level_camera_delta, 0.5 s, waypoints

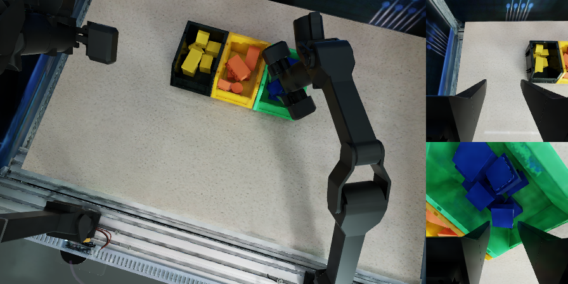R 169 684 287, -20 97 16, 44 24 -86, 39. L -250 488 318, 15 83 54, 96 0 -27, 50. Camera 750, 0 98 20, 100 0 0

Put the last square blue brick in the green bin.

R563412448512478478512 L500500500500500500501
